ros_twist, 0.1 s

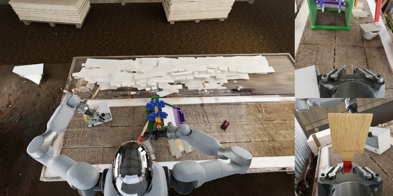R 324 -35 252, 9 92 -37, 93 -20 -29, 22. L 471 263 206, -13 -61 -78, -99 3 13, 17. Camera -109 -34 1412, 54 -3 -84, -4 -100 2

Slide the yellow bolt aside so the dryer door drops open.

right_twist: {linear: {x: 0.000, y: 0.000, z: 0.000}, angular: {x: 0.00, y: 0.00, z: 0.00}}
right_gripper: {position: 0.000}
left_twist: {linear: {x: 0.050, y: 0.100, z: -0.015}, angular: {x: 0.35, y: -0.05, z: -0.06}}
left_gripper: {position: 0.011}
